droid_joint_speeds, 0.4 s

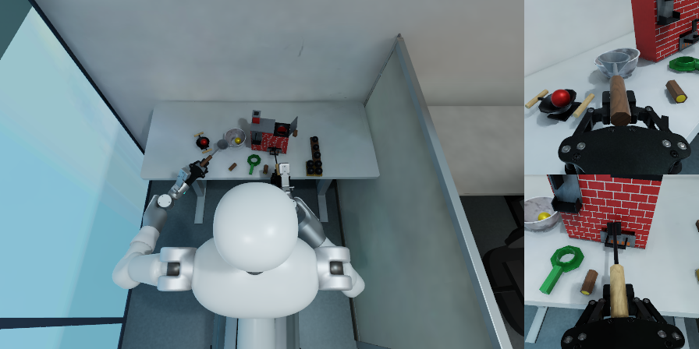R joints 4 24 -37 -122 41 37 -47, 467 -98 93, 90 11 -42, 12 -99 0, 18. L joints -11 48 31 -73 -43 -33 -27, 529 252 70, 78 -62 7, -60 -78 -19, 18. Camera -129 -11 1228, 46 -1 -89, 0 -100 1

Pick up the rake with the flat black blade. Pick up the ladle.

[0.00, 0.00, 0.00, 0.00, 0.00, 0.00, 0.00, 1.00, -0.06, -0.20, 0.01, 0.42, -0.36, 0.00, -0.45, 1.00]
